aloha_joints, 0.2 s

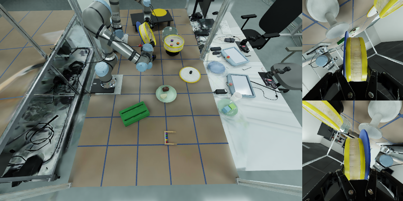R joints 75 -82 118 -36 -16 -31, 399 -75 277, 0 100 0, -87 0 -49, 73. L joints -68 -97 -119 -144 22 30, 396 121 279, 1 -100 0, 87 0 49, 73. Camera 424 -1125 998, 0 49 -87, 100 -1 -1
[-1.189, -1.701, -2.069, -2.518, 0.382, 0.525, 0.83, 1.303, -1.426, 2.054, -0.621, -0.273, -0.544, 0.83]

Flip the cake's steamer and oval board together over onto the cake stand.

[-1.189, -1.732, -2.091, -2.465, 0.382, 0.828, 0.37, 1.304, -1.393, 2.074, -0.676, -0.282, -0.847, 0.37]
